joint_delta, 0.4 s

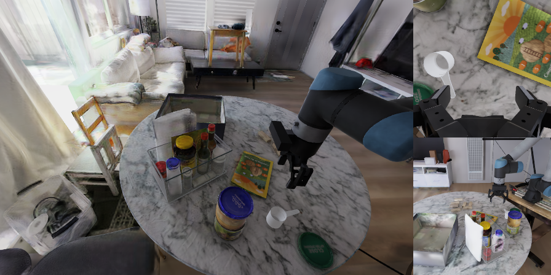R joints -199 -87 125 -127 -90 -67, 451 -11 127, 0 0 -100, 74 -67 0, 83. Camera 359 396 516, 59 -51 -63, -62 -78 6

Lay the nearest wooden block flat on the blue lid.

R375583444477500375457
